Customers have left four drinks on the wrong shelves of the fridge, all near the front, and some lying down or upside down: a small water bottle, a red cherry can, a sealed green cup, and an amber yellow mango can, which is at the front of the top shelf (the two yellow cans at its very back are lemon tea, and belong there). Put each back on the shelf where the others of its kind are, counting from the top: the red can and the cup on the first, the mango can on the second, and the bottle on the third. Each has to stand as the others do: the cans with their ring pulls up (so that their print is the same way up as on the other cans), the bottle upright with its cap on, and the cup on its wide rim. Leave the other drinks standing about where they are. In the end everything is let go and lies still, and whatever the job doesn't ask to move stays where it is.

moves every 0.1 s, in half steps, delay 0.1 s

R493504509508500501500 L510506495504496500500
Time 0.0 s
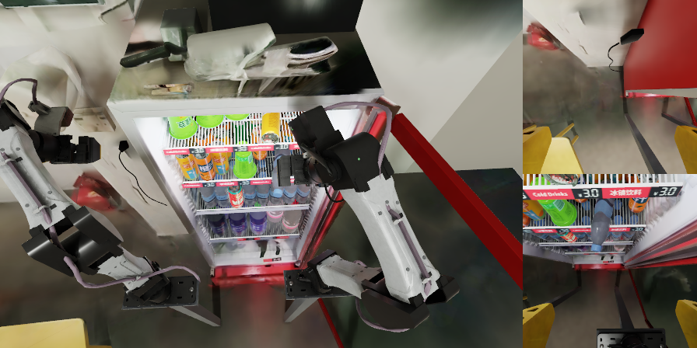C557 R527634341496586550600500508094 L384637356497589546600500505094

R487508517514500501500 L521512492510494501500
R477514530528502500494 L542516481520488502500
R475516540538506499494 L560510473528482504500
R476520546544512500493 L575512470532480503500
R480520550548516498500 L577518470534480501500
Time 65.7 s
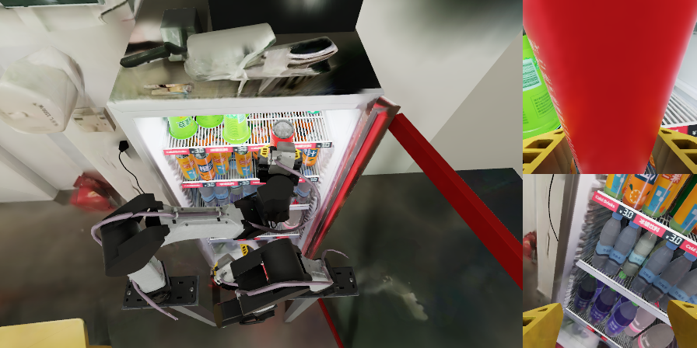C557 R476712316459523588580463547081 L512641366506499600600503494055

L500502522
L498502544
L496506566
L493506584498502500490
L495508586492504499490
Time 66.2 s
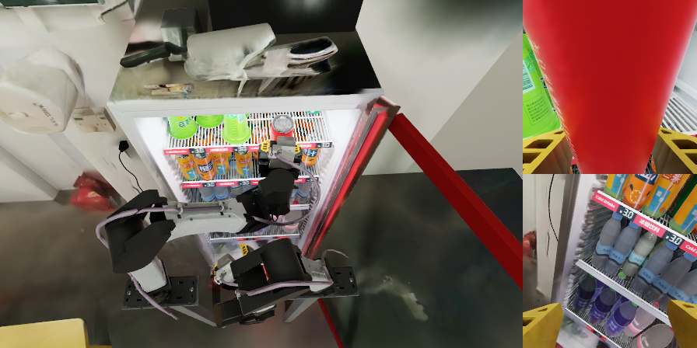C557 R476712316459523588580462547081 L512641373505500600600503495055

L499506582488506497490
L502502572487508493490
L501498564489506491490
L501496554491506489490
L500498546491504489490
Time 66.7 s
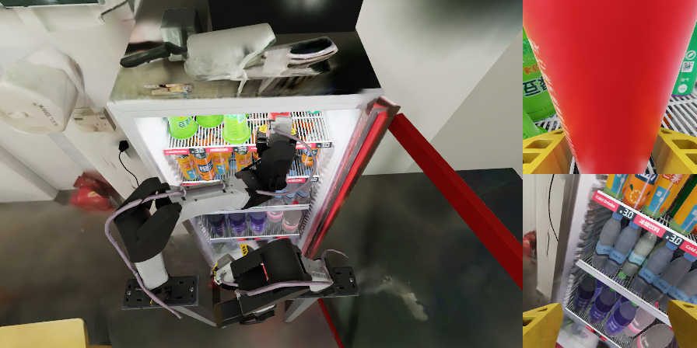C557 R476712316459523588580462547081 L511644388505510599600505494055

L499498540493504491490
L497498536495502492490
L495498532497502494490
L494502528496500496490
L494506522
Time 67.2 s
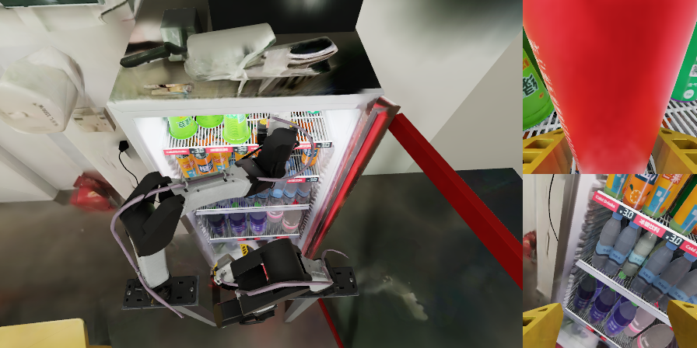C557 R476712316459523588580462547081 L512645394507516598600502492055

L493508515
L493510511
L491510509
L489514509
L487520509
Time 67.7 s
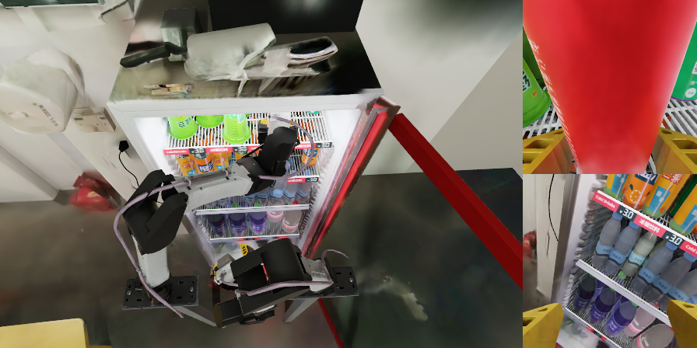C557 R476712316459523588580462547081 L513647396508517598600500492055

L487520507
L485522507
L486522505
L484520505
L484520505
L484520505
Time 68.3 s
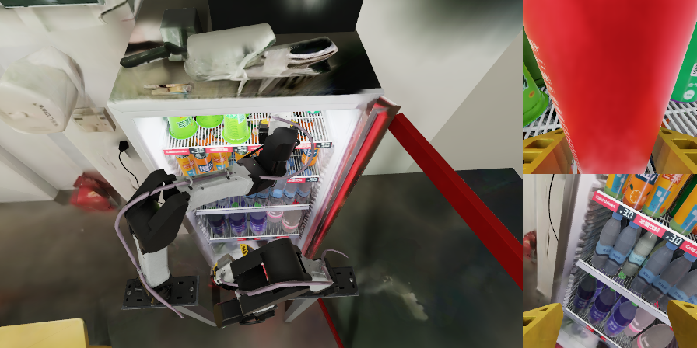C557 R476712316459523588580462547081 L513647396508516598600499492055

L486520505
L488520503
L490520501496500504490
L490520501496500506490
L492520501496500506490
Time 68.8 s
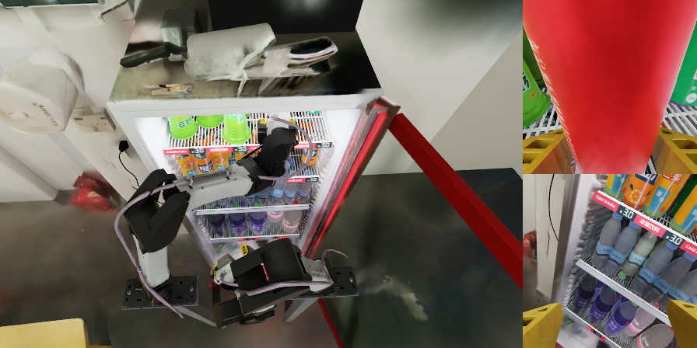C557 R476712316459523588580462547081 L512647397508514599600498492055

L492518501496498506490
L492518499496498506490
L492518499496498506490
L492518501496496506521
L494516501498496506521
